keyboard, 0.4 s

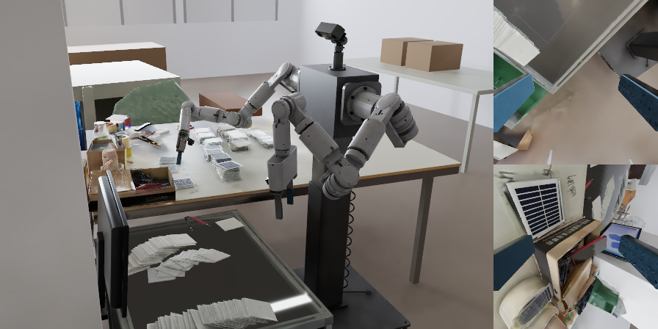R -309 731 2125, -3 55 -83, 23 -81 -54, 94. L 119 646 1378, 7 100 3, 40 -5 92, 94. Camera 921, 0 34 94, 100 0 0

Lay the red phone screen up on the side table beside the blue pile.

R> a1 r22 s2 q2 j3 L> x1
